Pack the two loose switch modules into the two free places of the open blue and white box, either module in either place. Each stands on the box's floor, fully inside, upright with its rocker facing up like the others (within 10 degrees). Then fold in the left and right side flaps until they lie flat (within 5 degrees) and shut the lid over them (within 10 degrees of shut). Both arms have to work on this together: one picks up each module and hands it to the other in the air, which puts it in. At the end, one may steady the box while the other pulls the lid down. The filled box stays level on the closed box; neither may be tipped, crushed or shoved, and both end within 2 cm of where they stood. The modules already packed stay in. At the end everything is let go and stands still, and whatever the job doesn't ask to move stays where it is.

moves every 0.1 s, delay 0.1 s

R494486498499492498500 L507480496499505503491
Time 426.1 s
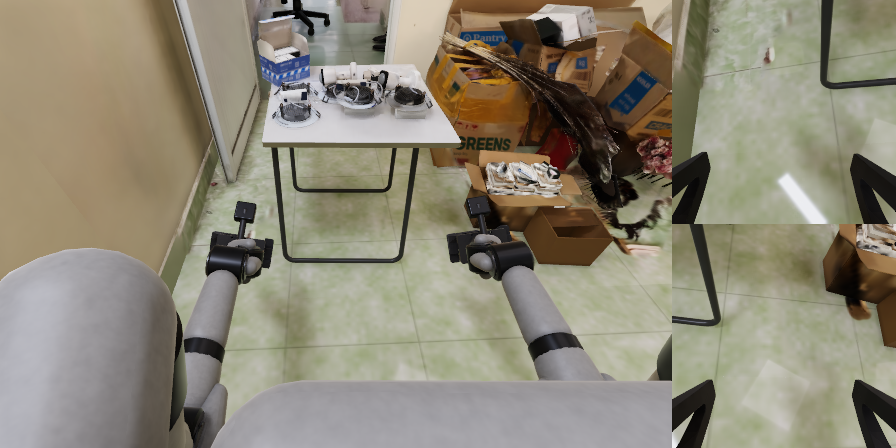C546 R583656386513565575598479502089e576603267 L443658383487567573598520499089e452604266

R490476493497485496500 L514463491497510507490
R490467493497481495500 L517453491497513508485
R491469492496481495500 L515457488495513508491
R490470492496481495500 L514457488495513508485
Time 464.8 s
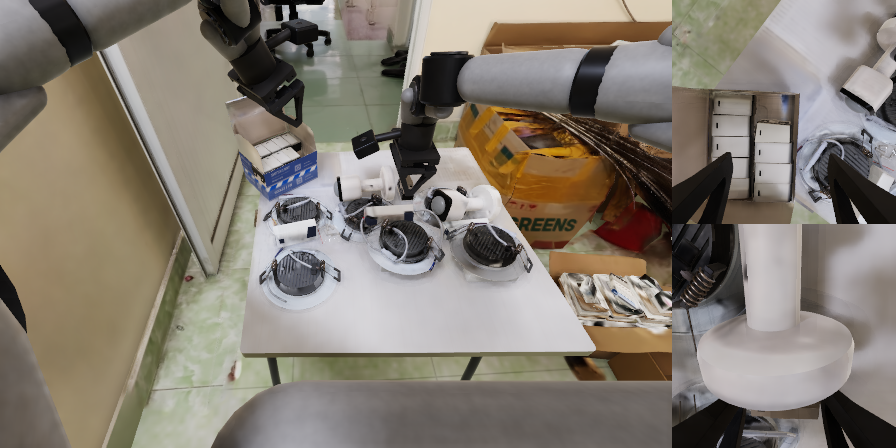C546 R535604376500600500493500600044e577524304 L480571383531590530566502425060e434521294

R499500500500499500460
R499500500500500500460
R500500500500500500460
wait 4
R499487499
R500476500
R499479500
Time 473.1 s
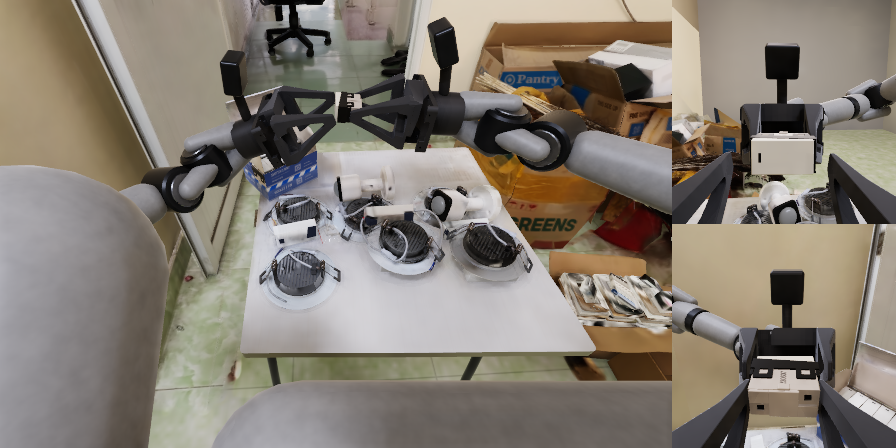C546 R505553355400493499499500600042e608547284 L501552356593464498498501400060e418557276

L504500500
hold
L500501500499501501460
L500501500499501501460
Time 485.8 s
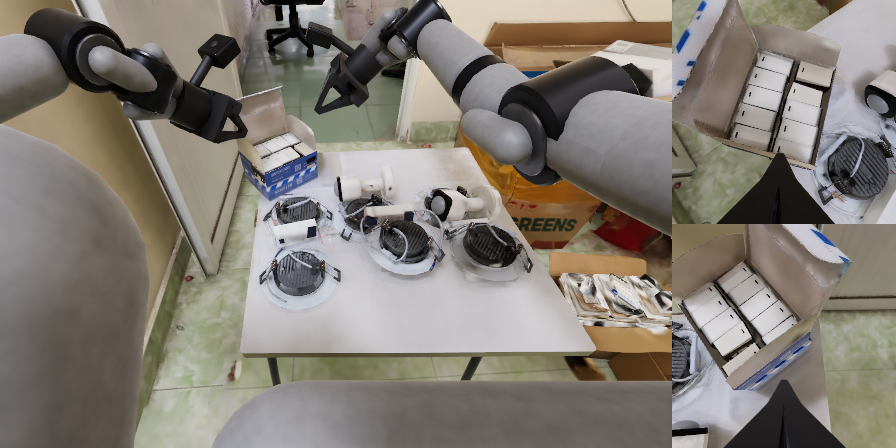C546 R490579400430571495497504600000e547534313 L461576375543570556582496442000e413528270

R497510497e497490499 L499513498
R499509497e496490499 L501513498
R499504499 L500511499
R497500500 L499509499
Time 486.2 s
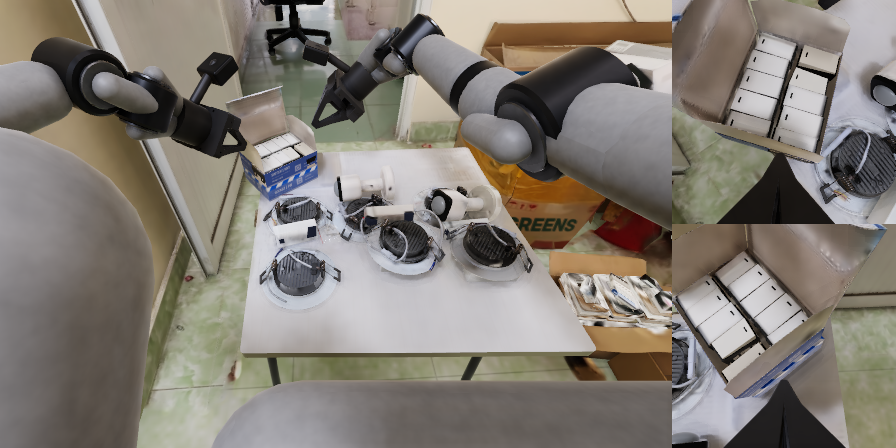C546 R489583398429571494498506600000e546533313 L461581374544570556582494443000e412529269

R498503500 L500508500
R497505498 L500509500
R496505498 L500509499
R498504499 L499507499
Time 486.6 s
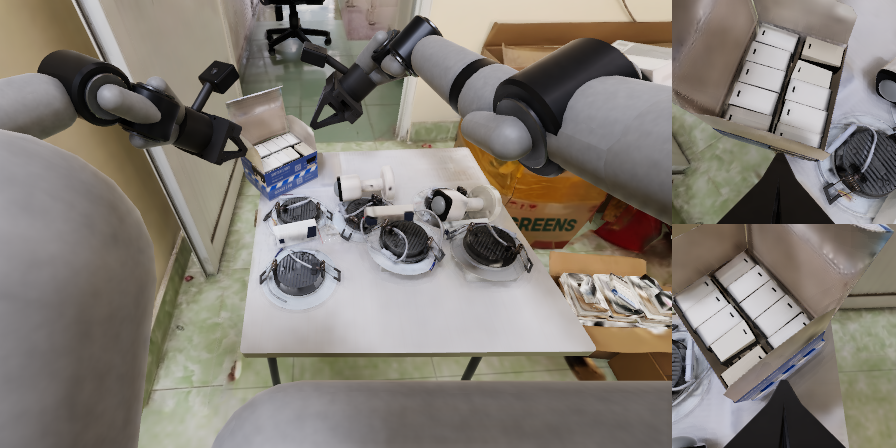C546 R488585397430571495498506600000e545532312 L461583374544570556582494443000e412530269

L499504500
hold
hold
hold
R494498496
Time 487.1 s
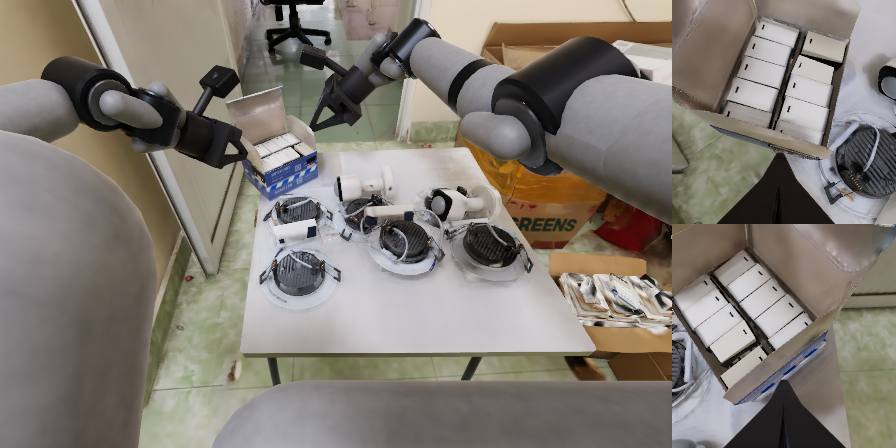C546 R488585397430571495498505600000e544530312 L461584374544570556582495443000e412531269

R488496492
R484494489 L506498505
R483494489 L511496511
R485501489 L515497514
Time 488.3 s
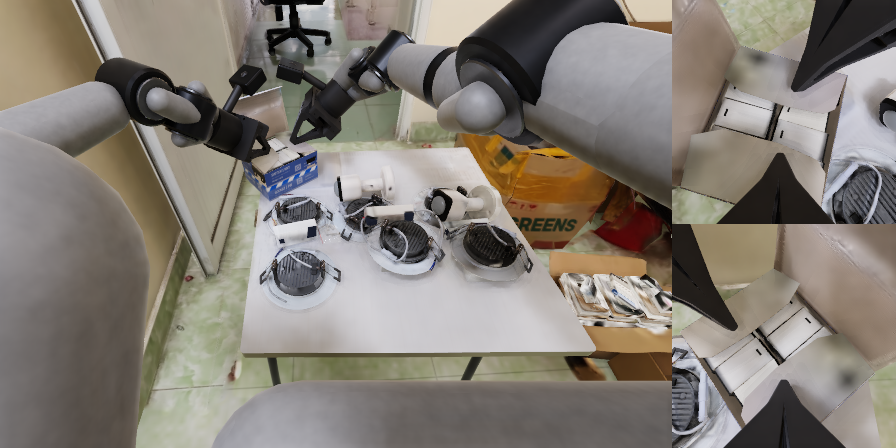C546 R479588390430571495498505600000e534522309 L470587382544570556582495443000e416539278

R499506499 L502506502
R500505499 L501507501
R500503499 L501508501
L500509500
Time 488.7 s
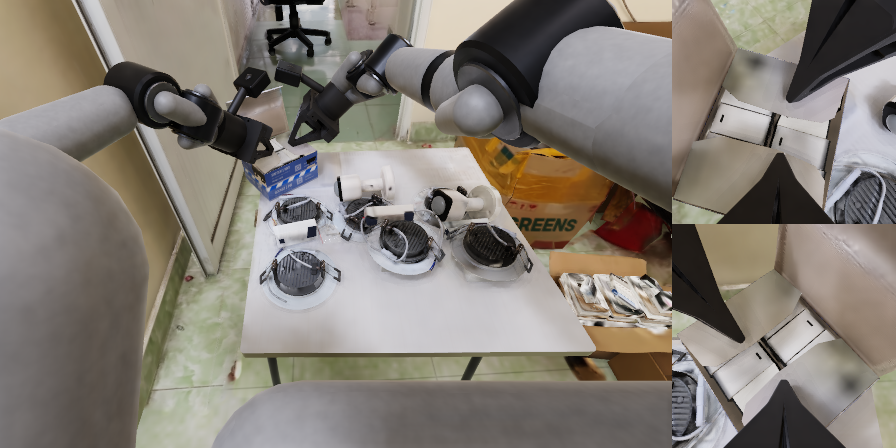C546 R478589390429571495498505600000e534522309 L470588383544570557582495442000e417540279

L500505500
L500503500
L500503500
L500503500
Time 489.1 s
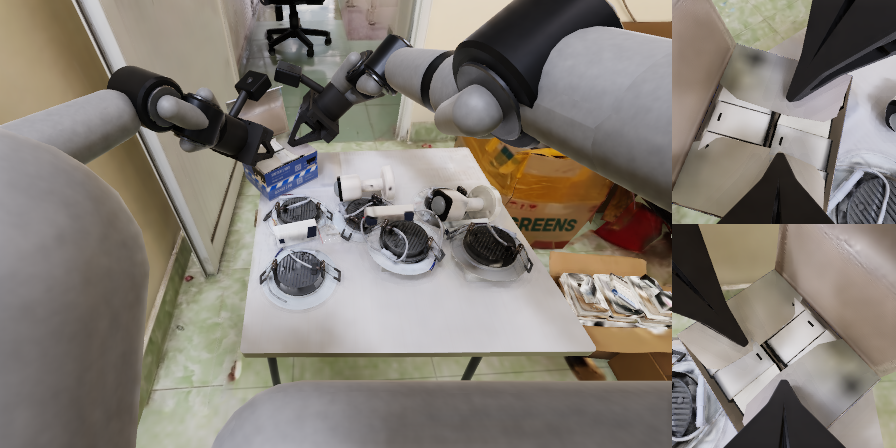C546 R478589390429571495498505600000e534522309 L471590383544570557582495443000e417541279

L500503500
L500503500
L499503500
L499503499
L499503499
L499502499
L499502499
L499502499
L499502499
R501502500 L499502499
R501503500 L500502499
R501503500 L501488496499501501500
R501502500 L502474494499501502500
R507489505500501500514 L501459499497503508500
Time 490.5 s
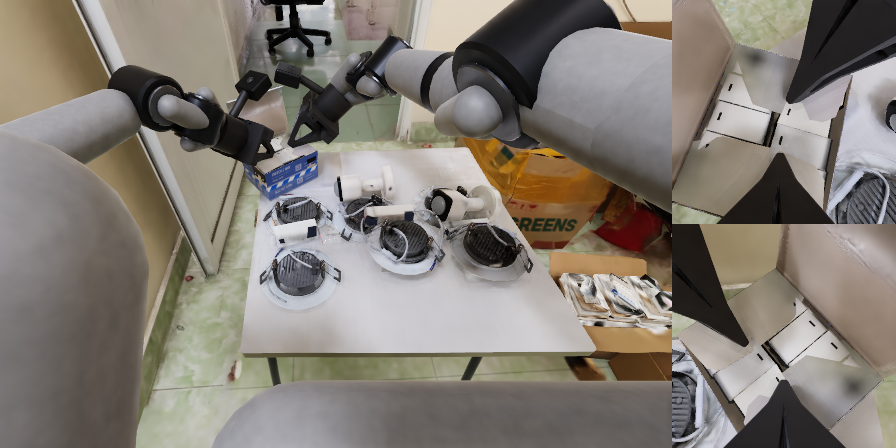C546 R478590390429571495498504600000e534522309 L470589382543571555582495443000e418540280

R513477510500501500505 L501446509496505512500
R517472512500500500511 L504440515497507512500
R522472513501500500507 L506444514497507511500
R516480509501500501507 L507459509498505508500
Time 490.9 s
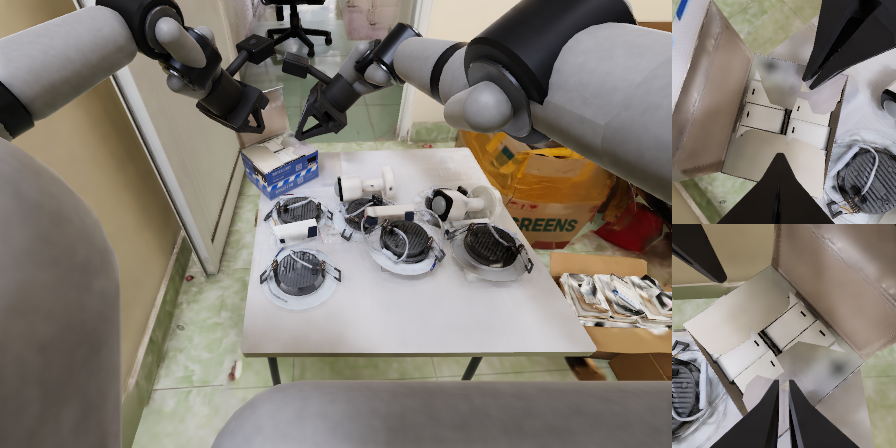C546 R483585392430571495498505600008e536522309 L468575383533582546579503439000e422531285

R520482508500500501521 L503465513498505506500
R525479509500500501520 L497465519497505507500
R529478511501500501531 L490470527499503504500
R528479511501500501522 L494470531503502500500
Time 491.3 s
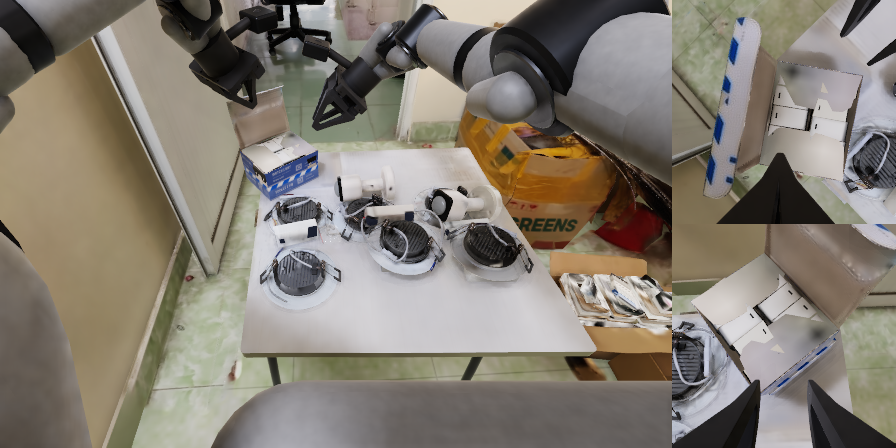C546 R493579395430572495498505600040e541520310 L463566391524589539576508435000e431522292

R518483507500500501511 L497481524502502499500
R520483507500500501521 L497495519
R526481508500500500520 L497502521501503499500
R533478511501500500531 L495512519
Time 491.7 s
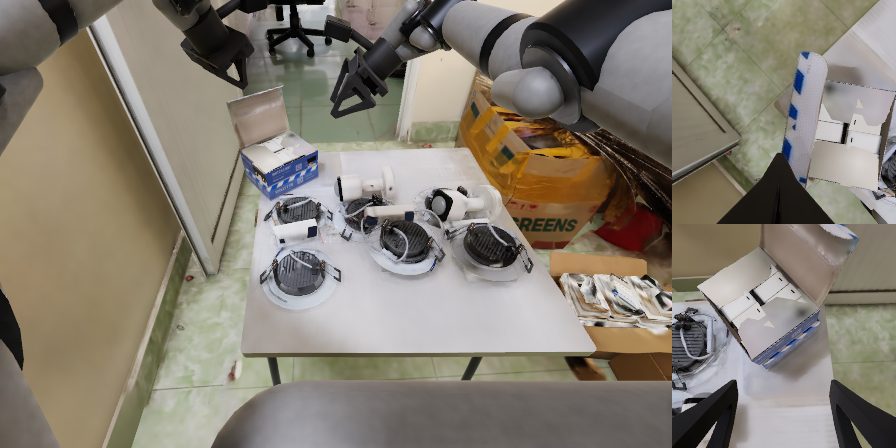C546 R501572398430571495497504600068e548521311 L457566400524589540575509435000e438520297

R535481511500501500521 L499519514
R521488506499501501512 L502521510501502498500
R508495502e512509501 L500518509
R501497499e506505500 L502504507
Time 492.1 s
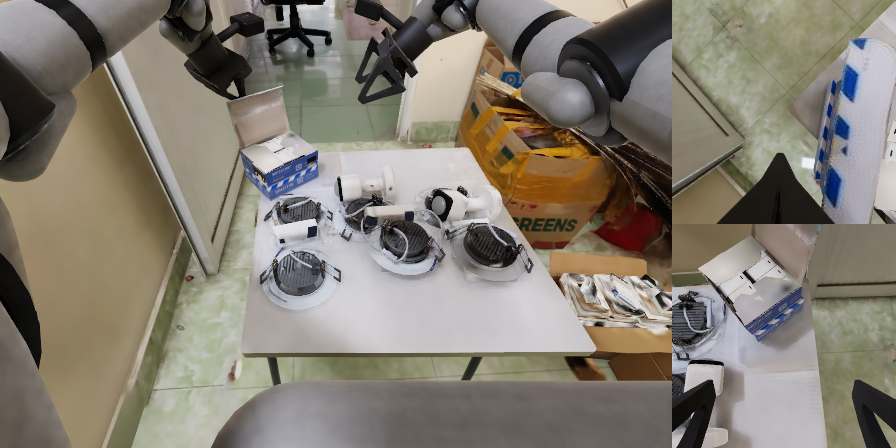C546 R511568402430571497499504600089e555524312 L455576404524589539575509434000e440524299

R498495499 L505493505502501498500
R499494500 L512483498503501498500
R499494501 L516479492503501499500
R499497500 L519479487
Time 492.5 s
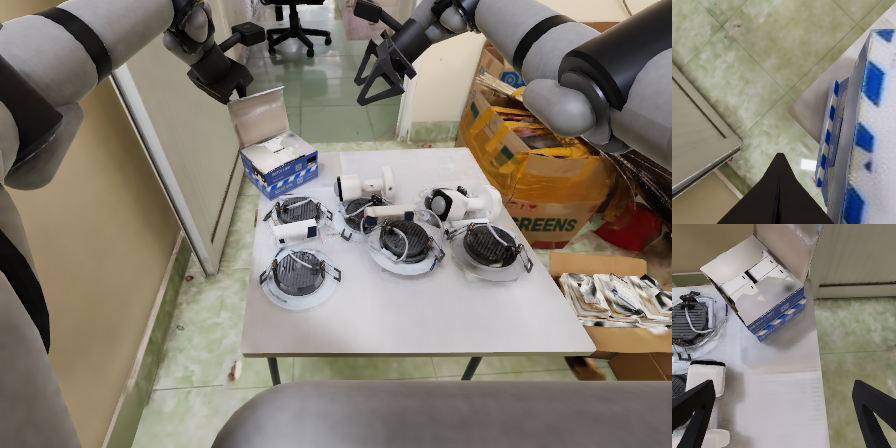C546 R510568401430571496499505600089e556526312 L458577403525588540574508434000e439525299

R499497500 L515482485
L517484483
L520489480
L522497478
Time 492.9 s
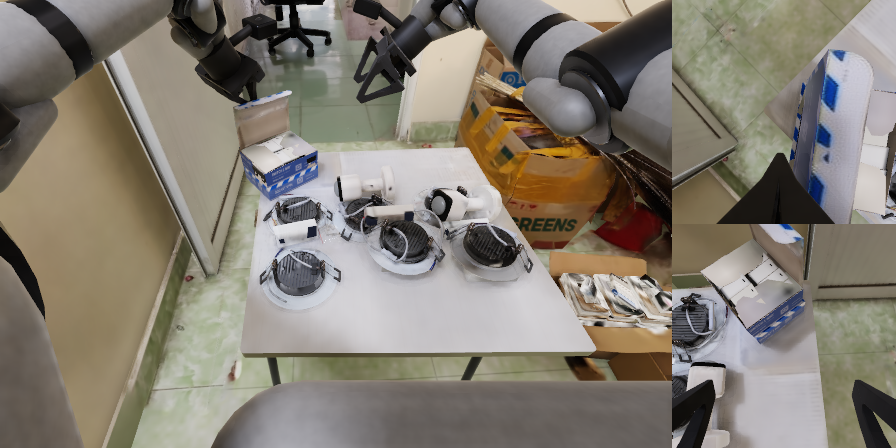C546 R510567401430571496498504600089e556526312 L465573396525588541574510434000e434525295

L521503478
L520509479e488518495
L520510482e490520496
L514508488
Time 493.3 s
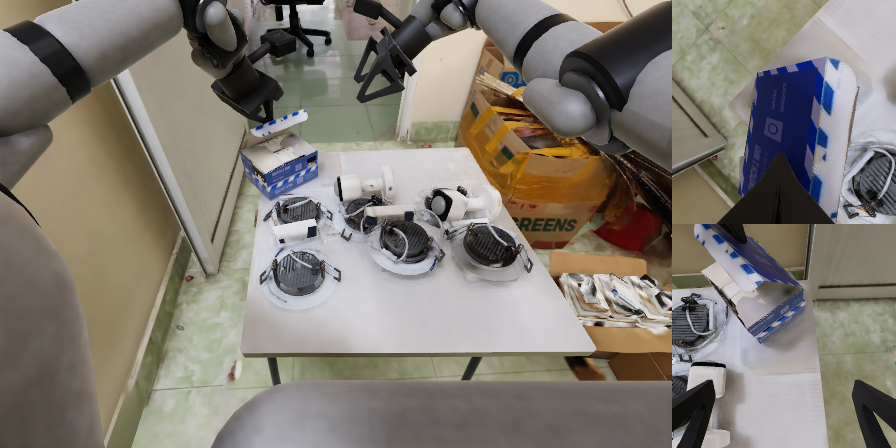C546 R510567401430571496498504600089e556526312 L472579387525588541574510434000e430530293

L509508491
L508506493
L510505492
L507501495
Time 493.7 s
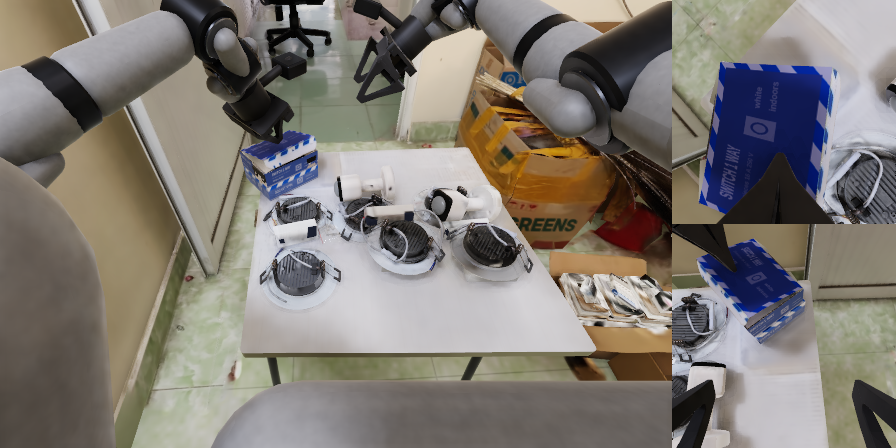C546 R510567401430571496498504600089e556526312 L475585384525588540574509434000e428535292

L504498498
L504496500
L505498499
L505497500
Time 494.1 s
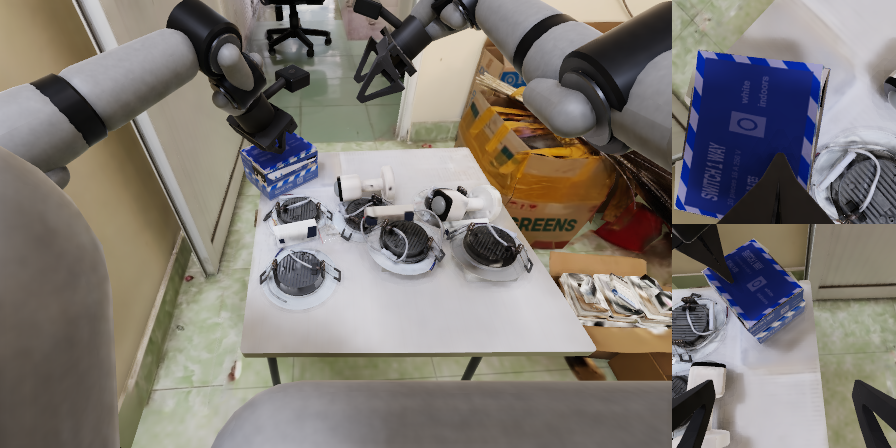C546 R510567401430571496498504600089e556526312 L475589382524589540575509434000e428537292

L506497501
L506497501
L505499501e499497499
L505499500e500496499
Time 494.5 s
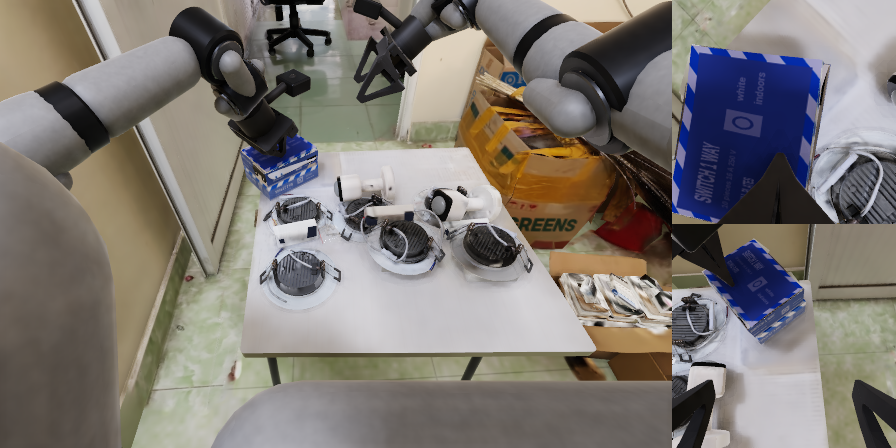C546 R510567401430571496498504600089e556526312 L476589382524588541575510434000e428538292

L505498499
L504498499
L504498499
L503498499
L503498499
L504498498
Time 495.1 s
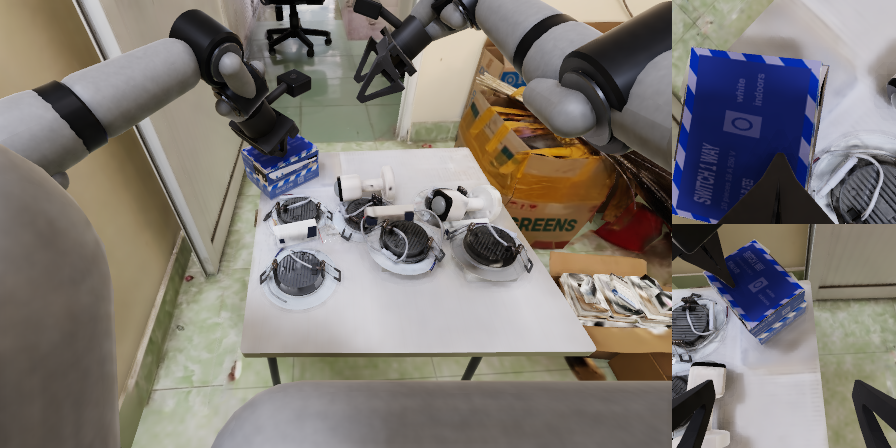C546 R510567401430571496498504600089e556526312 L476589382524588542575510434000e427538292

L503498499
L502498499
L502498499
L502498500
hold
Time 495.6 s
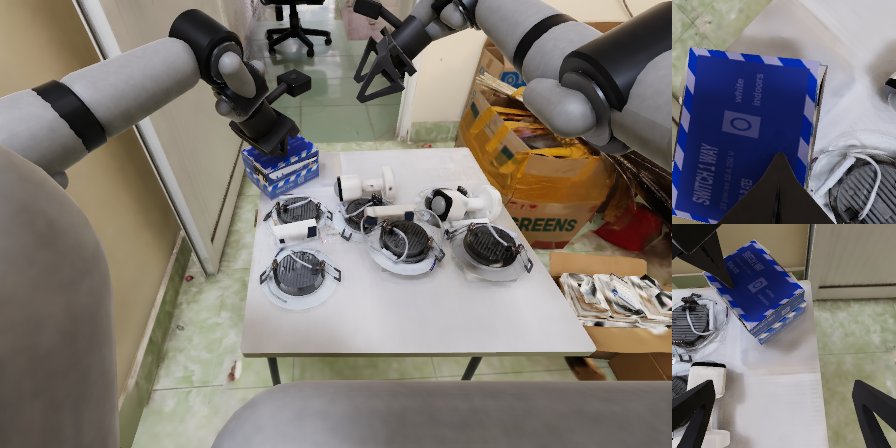C546 R510567401430571496498504600089e556526312 L476589382525588541575510434000e427537292

hold
L501485498500500500514
L501472496500500500508
L501467493501500500522
L498468494503499501515
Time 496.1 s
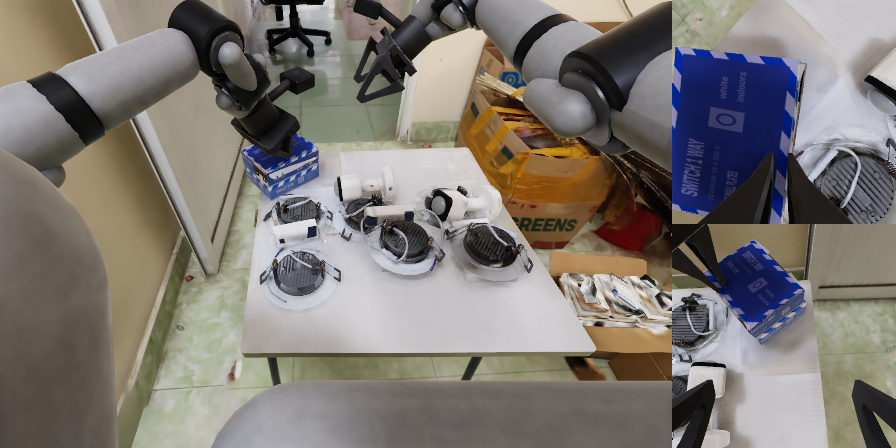C546 R510567401430571496498504600089e556526312 L479584379527588539574506433013e427535291

L497474489502499501532
L498477487502499501523
L497475487502499501535
L498475486502499501524e494478489
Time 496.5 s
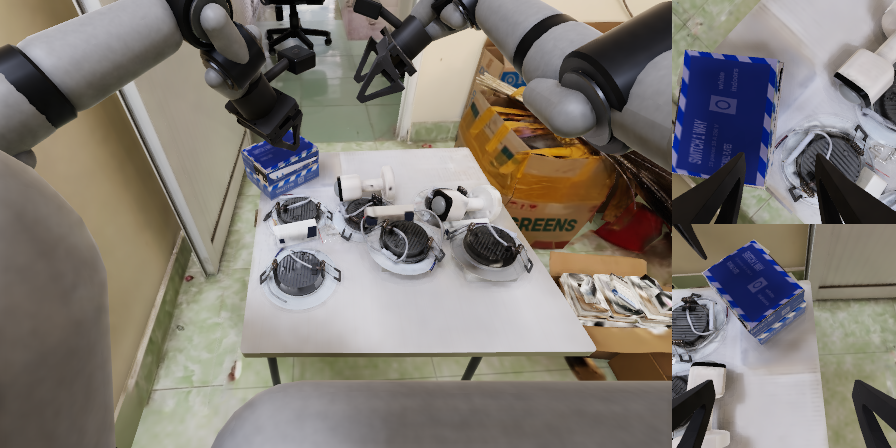C546 R510567401430571496498504600089e556526312 L480576372528588539574506433055e424531288

L498474487502499502535e495475488
L498472488503499502523
L498480495503499501512
L496490501
